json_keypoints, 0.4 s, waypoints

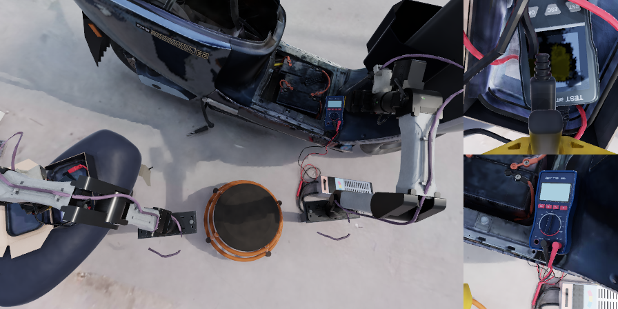R 303 -363 253, 51 -5 -86, -8 -100 1, 84. L 89 617 130, 3 1 -100, 51 -86 1, 14. Camera -84 137 953, 32 -8 -94, -9 -99 6
{"right": {"points": [241.8, -356.9, 355.5, 307.5, -311.2, 252.1, 298.6, -415.0, 253.0]}, "left": {"points": [85.9, 615.9, 250.1, 97.9, 602.4, 130.3, 80.8, 631.3, 130.0]}}

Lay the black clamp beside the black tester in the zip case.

{"right": {"points": [241.5, -356.8, 355.6, 307.3, -310.6, 252.2, 298.5, -415.1, 253.1]}, "left": {"points": [95.8, 625.0, 255.5, 104.1, 611.9, 135.7, 101.5, 639.8, 135.7]}}
